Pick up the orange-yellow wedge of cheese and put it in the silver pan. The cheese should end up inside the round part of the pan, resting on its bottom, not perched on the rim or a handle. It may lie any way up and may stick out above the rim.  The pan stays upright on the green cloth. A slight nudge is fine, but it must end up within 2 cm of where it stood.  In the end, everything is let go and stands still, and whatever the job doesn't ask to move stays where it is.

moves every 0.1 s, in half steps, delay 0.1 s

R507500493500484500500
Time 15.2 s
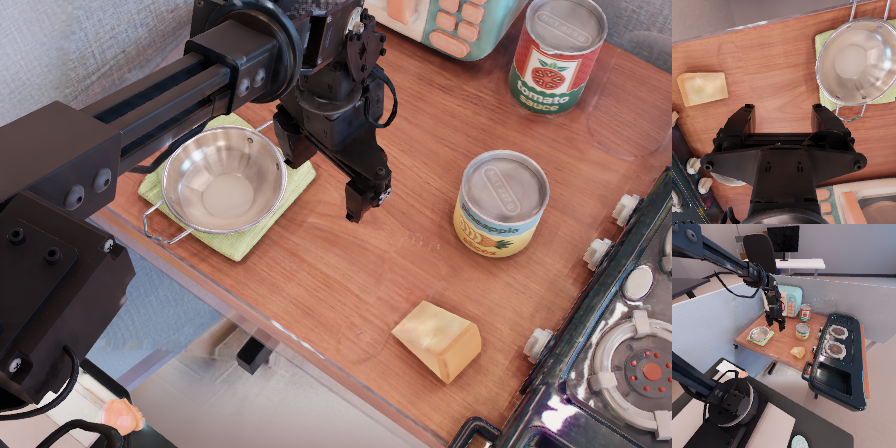C562 R497633328502600500431502573056

R512498486500466502500
R517500479500462502500
R522500472500464502500
R527502465500464502500
R529500465502464502500
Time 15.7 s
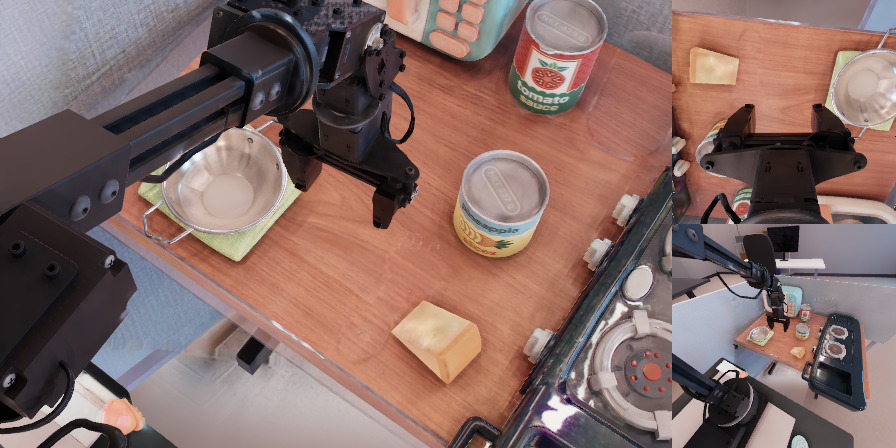C562 R501633324502600499412502547056

R529502465502466502500
R527504467502466502500
R527506467502464502500
R527508465502464502500
R525508466502466502500
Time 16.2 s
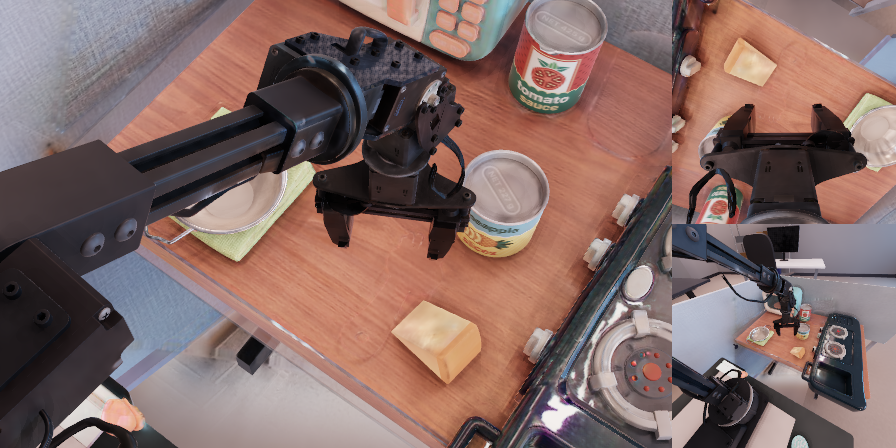C562 R508634316501600499401501513056

R525510466502466502500
R524512470502466502500
R522514472502466502500
R518516475500464502500
R516518475500464502500
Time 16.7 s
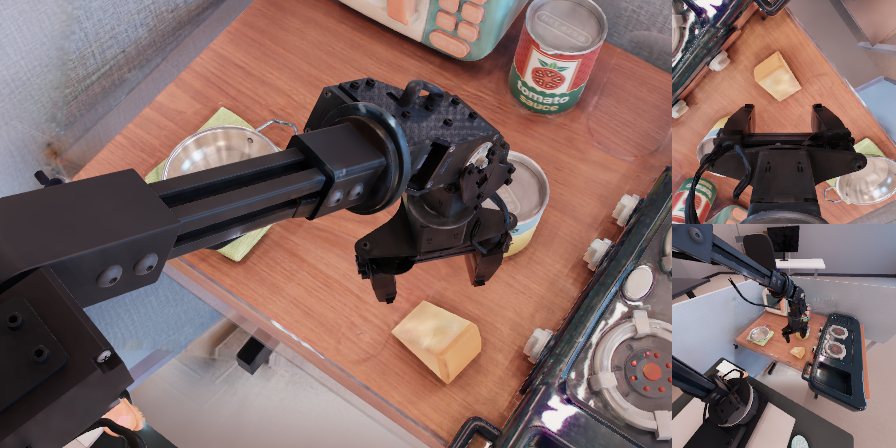C562 R514635310502600500403502478056

R515520477500464502500
R509520482501468504500
R504514487501480504500
R502512490500482502500
R503514491502476502500
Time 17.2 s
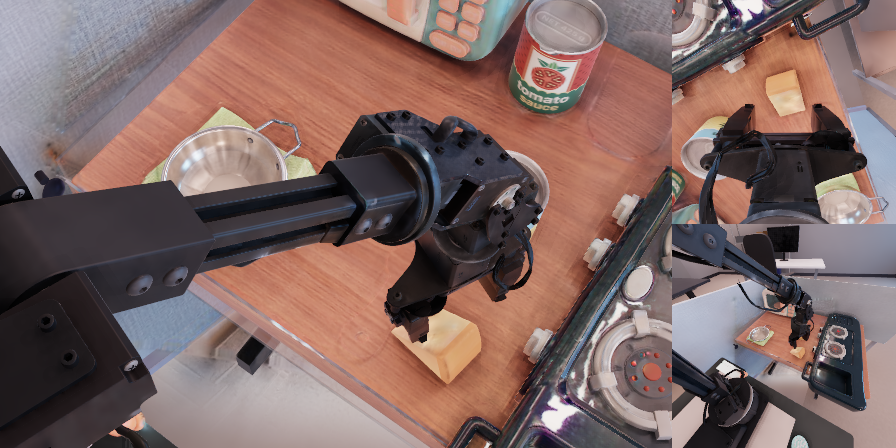C562 R518638306502600500413501451056

R503516491500476502500
R502518490500474502500
R503518491500468502500
R501514492501478504500
R499508494500494502500
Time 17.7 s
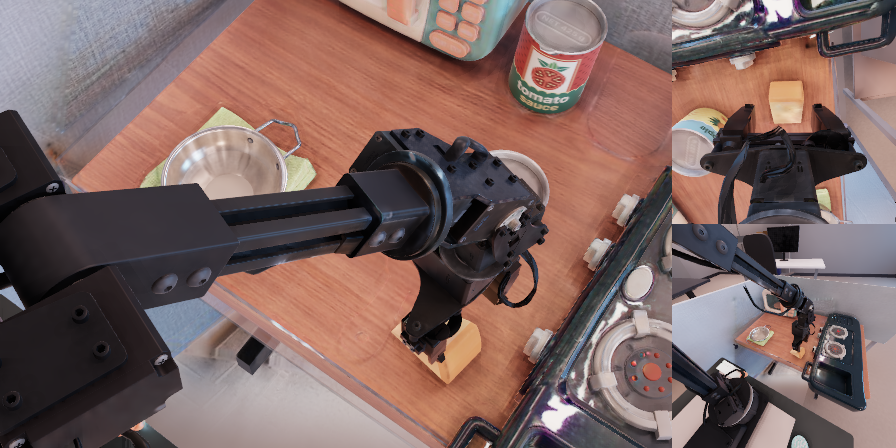C562 R519641305501600500428501431056

R497504496
R497502496
R497504496
R498504498
hold
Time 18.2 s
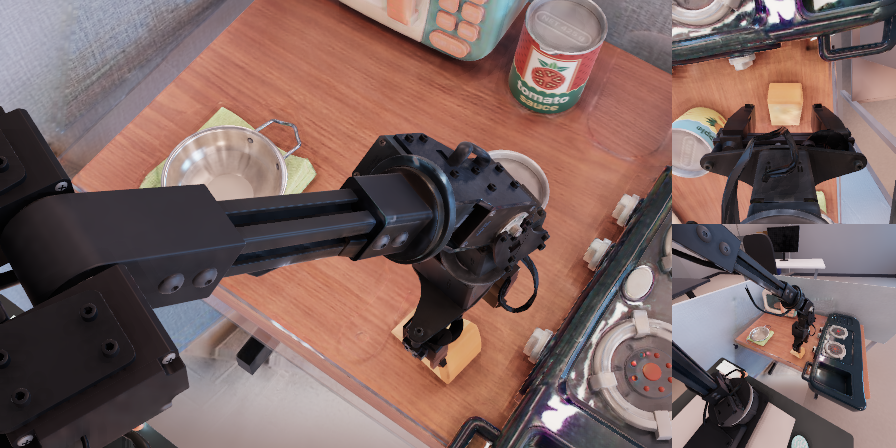C562 R519642304501600500429501430056

hold
hold
R499514496
R497530496
R495540495496500503500
R497538496
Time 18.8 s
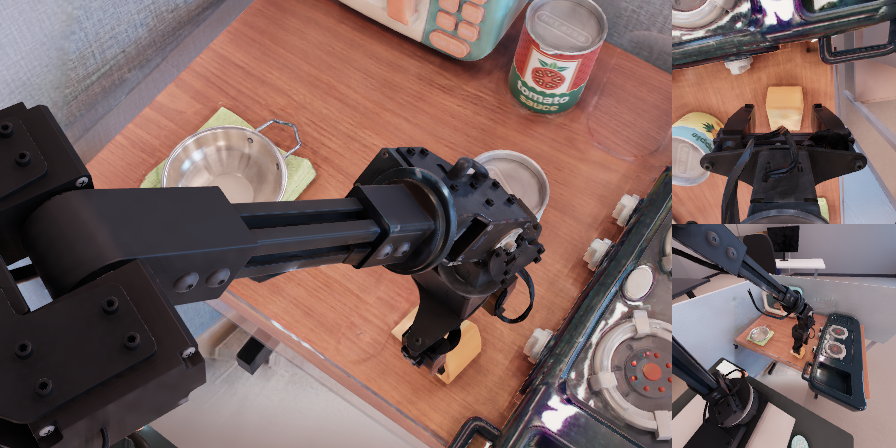C562 R519646304501600501428501430056

R498532498
R498526498
R498518498
R498512498
R500506500498500500472
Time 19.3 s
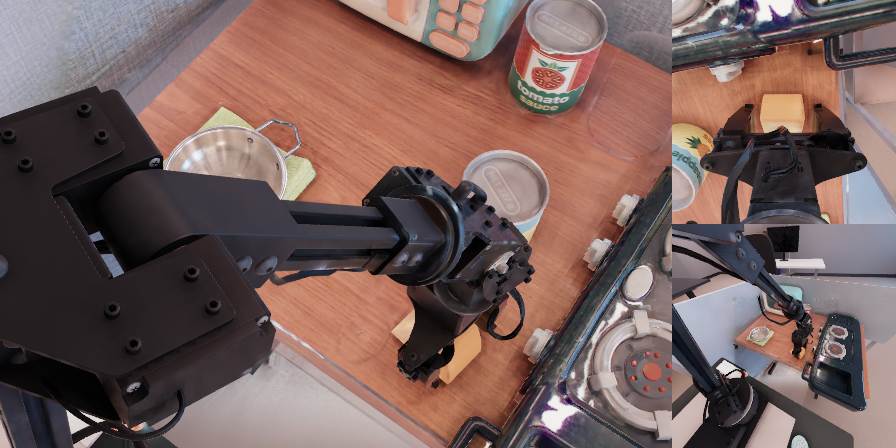C562 R518652304500600500428500430056

R500504500498500500472
R500502500500500500483
R500500502500500500491
R500500500500500500491
R500502500500500500491
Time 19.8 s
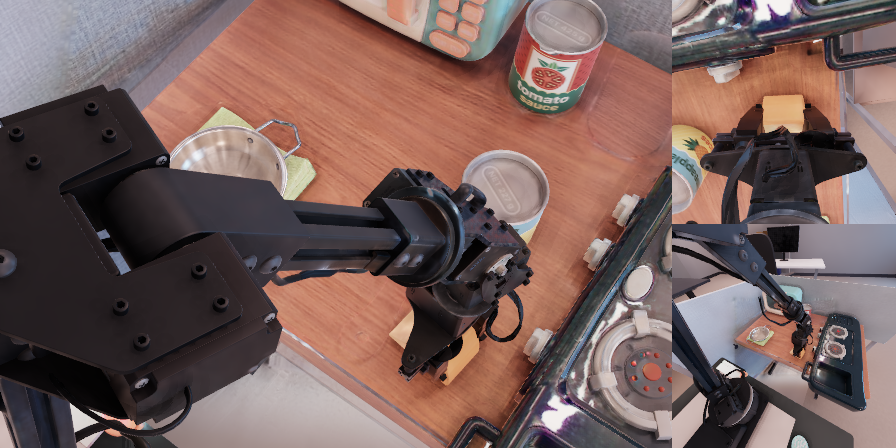C562 R518652304500600500428500430038

R500486500
R500472500
R499450504
R495432507
R494430513
R493436517
R496458515
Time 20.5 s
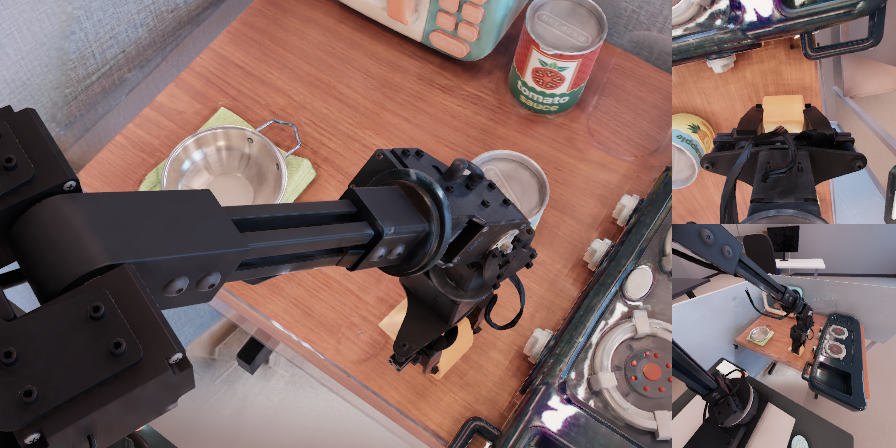C562 R516643302496600497427496432038

R500480512
R501490508
R501490508
R501492508
R501492506
R501492506
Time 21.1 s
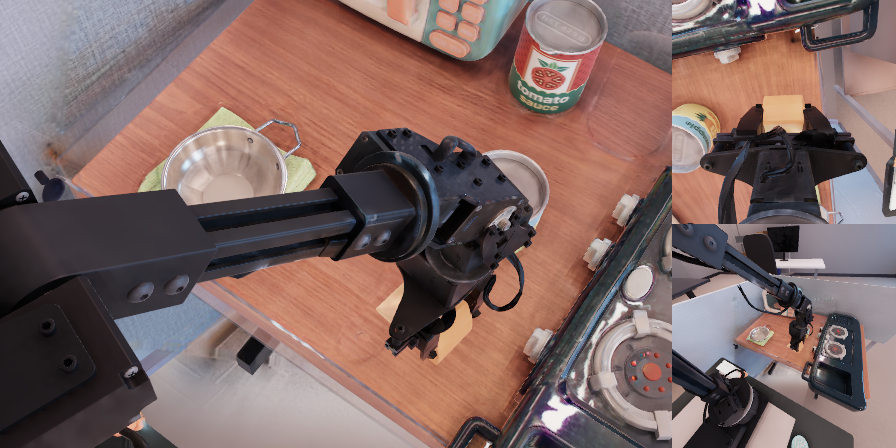C562 R515640304497600498427497432038

R501496504
hold
hold
hold
R476494518
R453488536
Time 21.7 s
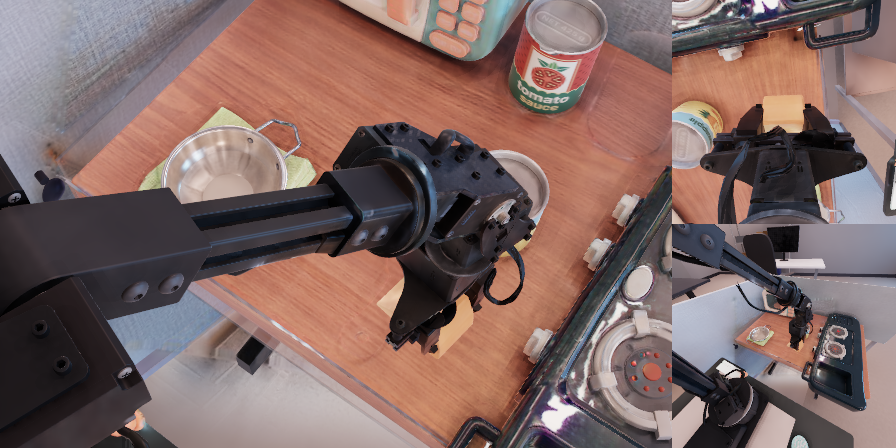C562 R515639304498600499427498431038

R460490530
R460494529
R449494534
R439494540496496503490
R437498540496494503490
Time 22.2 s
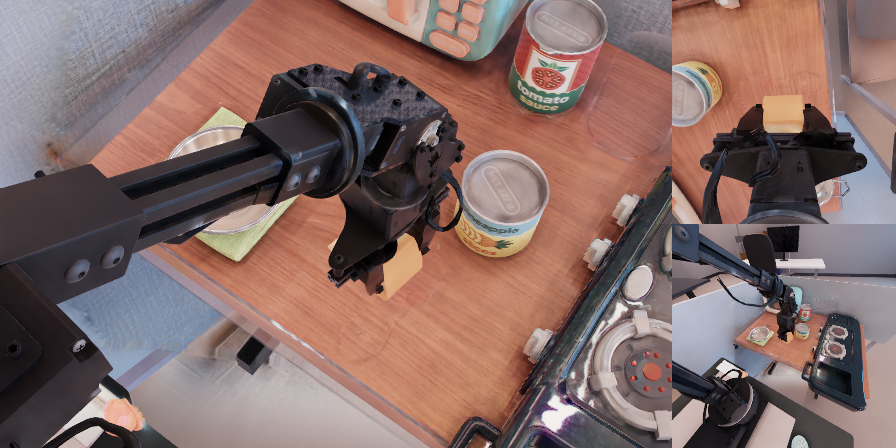C562 R505635314500600500426499433038

R438498542
R439498540
R439500540
R440500544
R444500543
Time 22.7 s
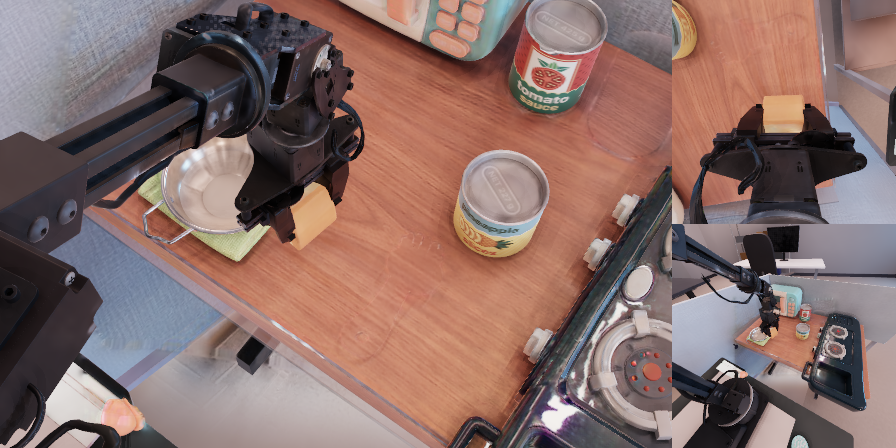C562 R490635324499600498427498432037

R444514541498498502490
R445524539
R458526531
R476534518
R489540510
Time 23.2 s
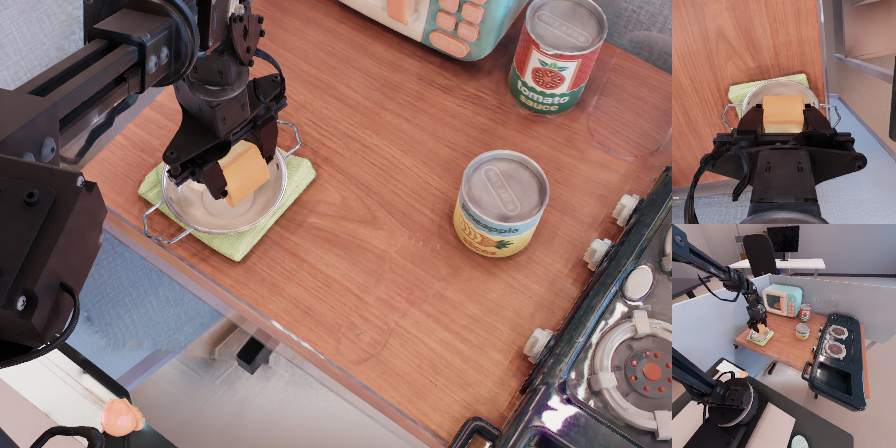C562 R479637333499600498428498431037

R492542503
R492536499
R495532497
R497528494
R497524494
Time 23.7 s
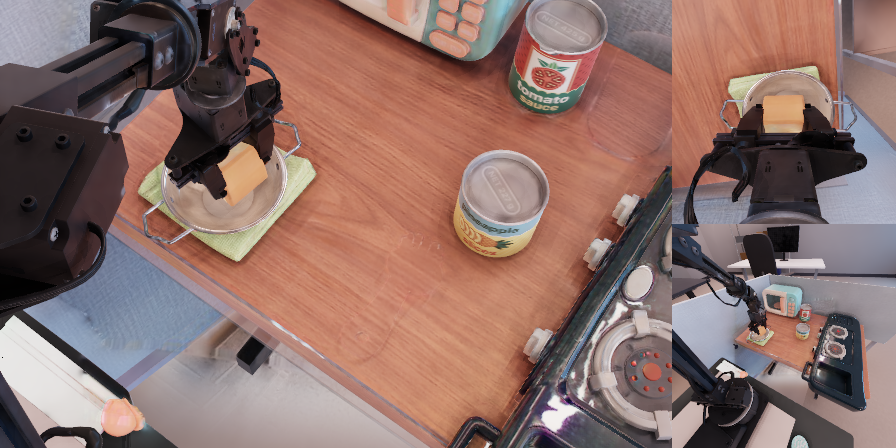C562 R478642336500600501428500431037

R497524494
R497526492
R497526492
R497520492
R497514492
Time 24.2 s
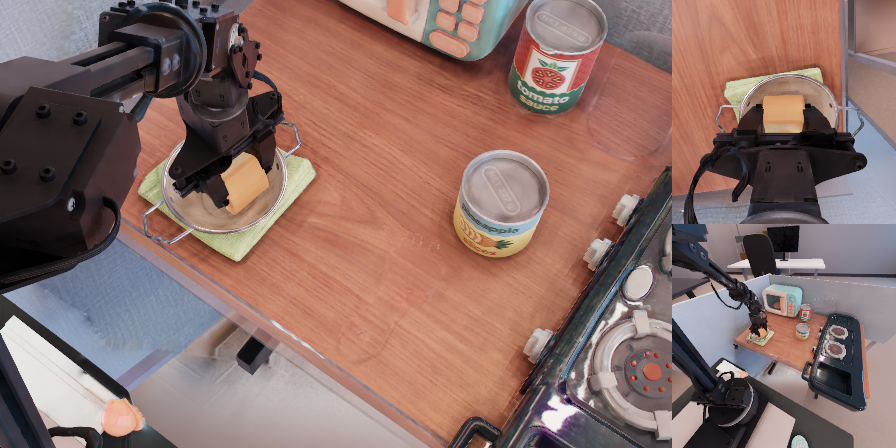C562 R478646336500600500428500431037

R497510492
R497510492
R497506494
R499504496
hold
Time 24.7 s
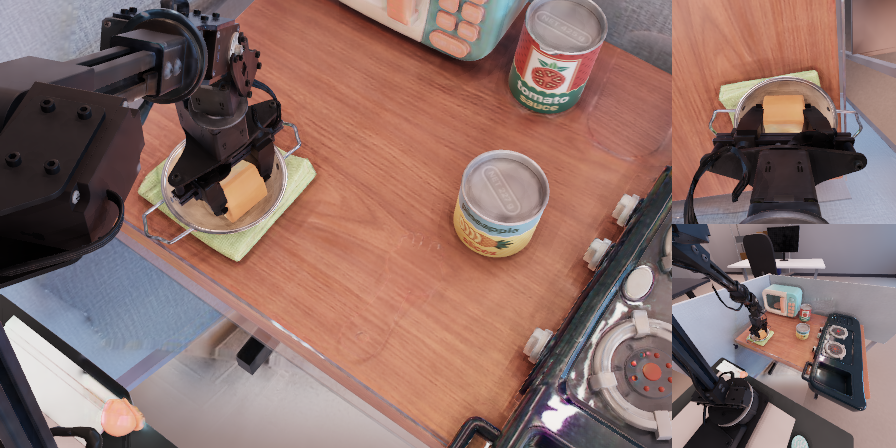C562 R478647335499600499428499431037

hold
hold
R500500500500500500514
R500500500500500500509
R500500500500500500506
hold
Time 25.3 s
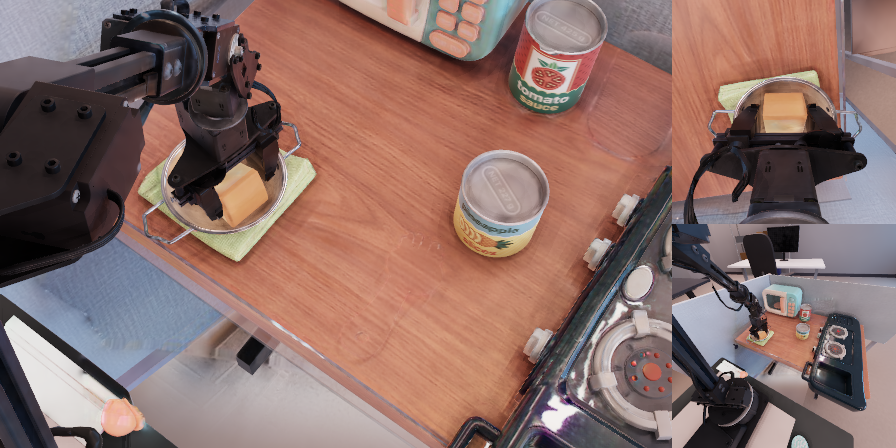C562 R478648335499600499428499431046

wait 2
R500486500
R500472500
R500448502
R501428504
R501418508504500499510
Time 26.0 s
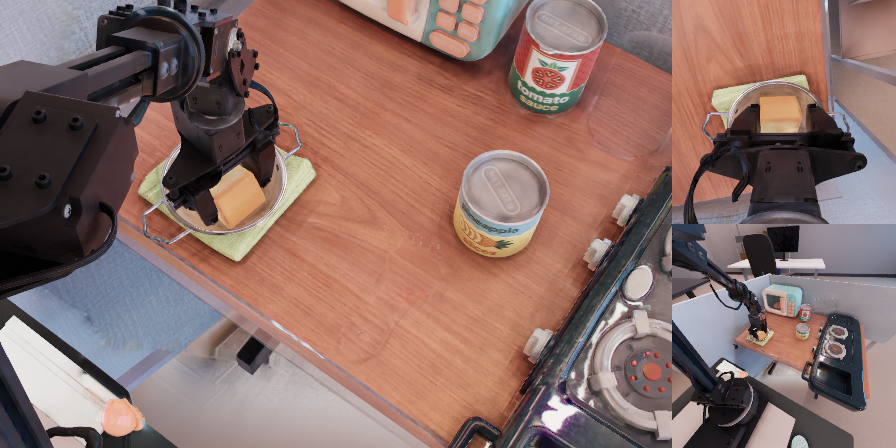C562 R477644332498600494428494431046

R504422510506500499510
R503450508506500497506
R503476508
R501490506
R501492506
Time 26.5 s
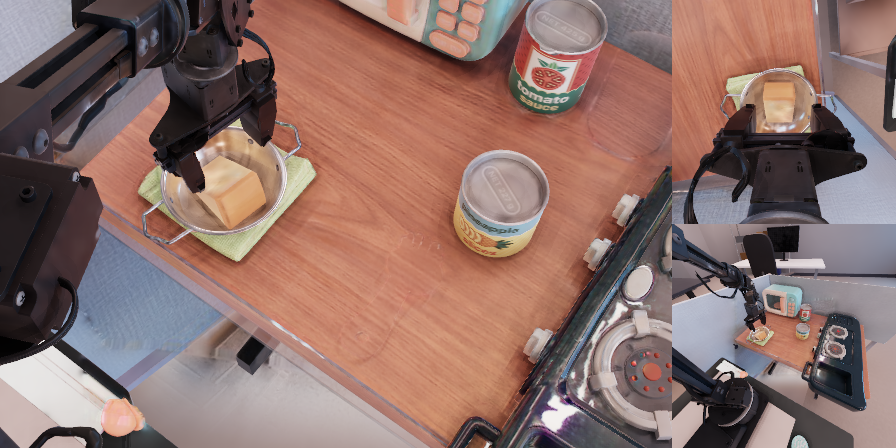C562 R477633333498600496427496432055

R503490506
R503490504
R501492504
R500496502
hold
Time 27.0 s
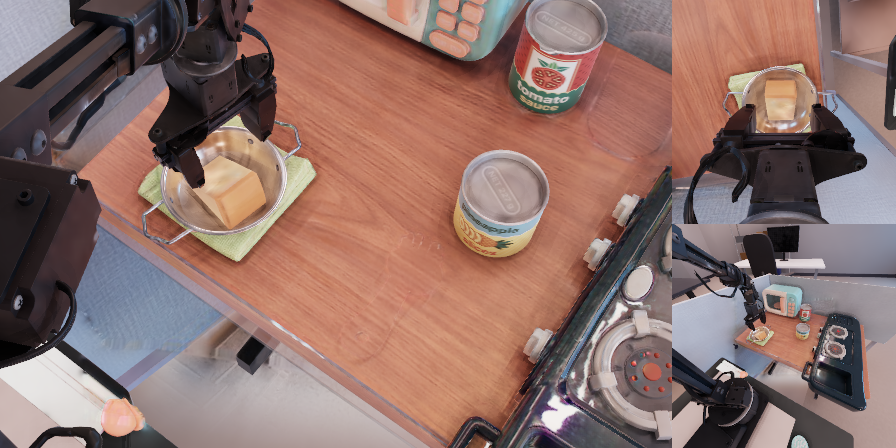C562 R478633334498600497427496432055

hold
hold
hold
hold
hold
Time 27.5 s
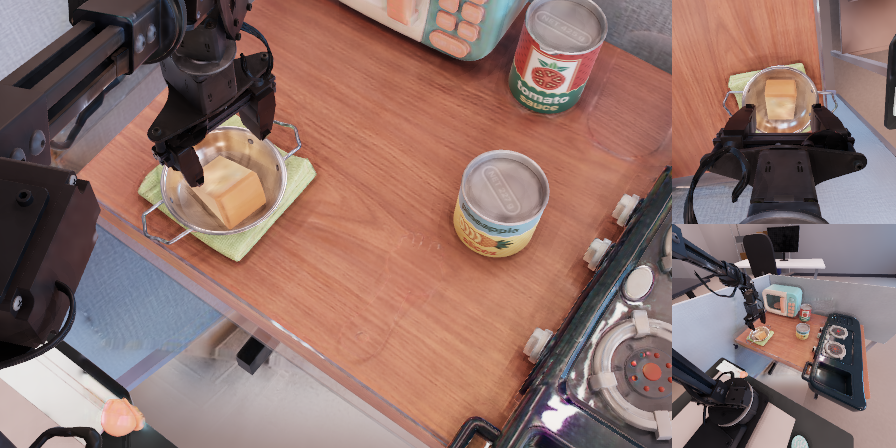C562 R477632334498600497427497432055

hold
hold
hold
hold
hold
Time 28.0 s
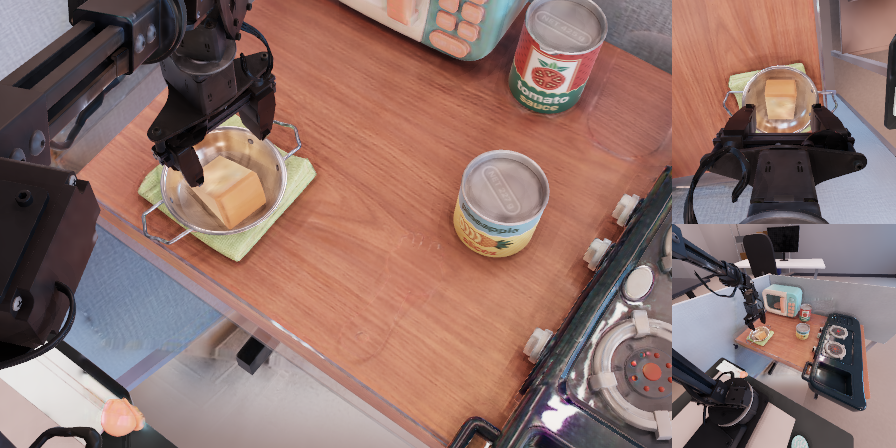C562 R477632334498600497427497432055

hold
hold
hold
hold
hold
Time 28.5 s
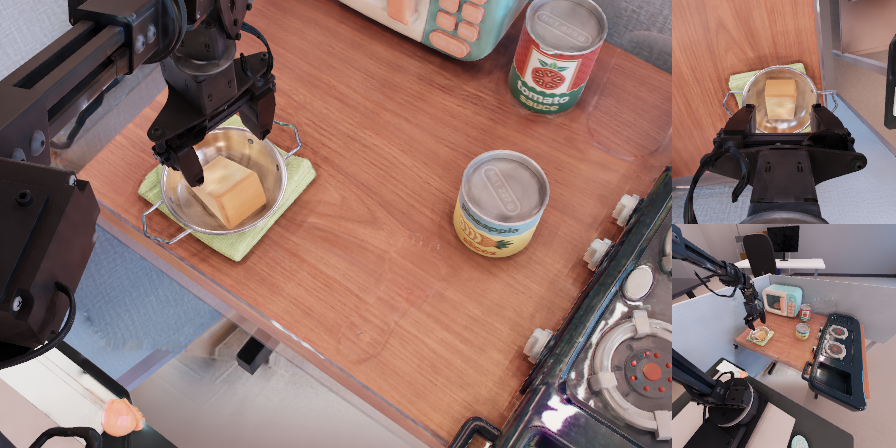C562 R477632334498600497427497432055

done
